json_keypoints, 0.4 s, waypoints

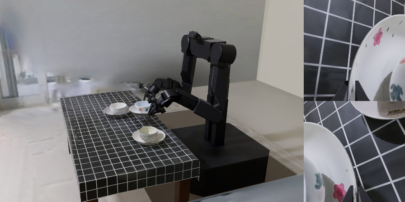R 392 -106 103, 68 15 -72, -32 -83 -47, 5. L 417 74 101, 61 -32 -72, 9 -88 46, 6. Camera 996 1682 808, -33 -88 -34, -94 35 0
{"right": {"points": [311.0, -124.0, 189.2, 396.1, -95.9, 108.4, 388.2, -116.4, 96.9]}, "left": {"points": [343.0, 112.0, 187.4, 417.7, 62.2, 106.7, 415.4, 85.6, 94.5]}}

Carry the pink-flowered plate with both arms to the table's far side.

{"right": {"points": [465.7, -97.6, 188.0, 550.5, -71.6, 106.6, 544.3, -88.2, 97.2]}, "left": {"points": [496.9, 136.8, 186.0, 571.1, 88.8, 104.1, 569.6, 106.5, 94.9]}}
